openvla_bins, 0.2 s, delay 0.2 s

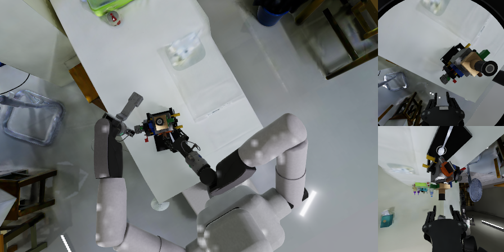R -73 36 1006, -59 -59 55, -72 70 -3, 44. L -269 17 1078, 0 6 100, 86 51 -3, 30. Camera 1318, -1 -5 -100

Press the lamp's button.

done
